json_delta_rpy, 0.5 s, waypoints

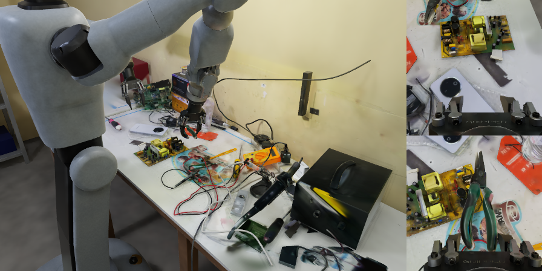R 381 -89 117, 5 33 -94, 95 -31 -5, 55. L 329 231 135, -5 -48 -87, -99 10 1, 57. Camera -217 -922 684, 54 68 -49, 78 -62 0

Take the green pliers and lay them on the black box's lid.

{"right": {"position": {"x": 0.3, "y": 77.8, "z": 8.5}, "rotation": {"roll": -0.2, "pitch": -0.2, "yaw": 4.0}, "grip": 0.14}, "left": {"position": {"x": 32.6, "y": -63.6, "z": 22.5}, "rotation": {"roll": 0.2, "pitch": -0.1, "yaw": -2.5}, "grip": 0.64}}
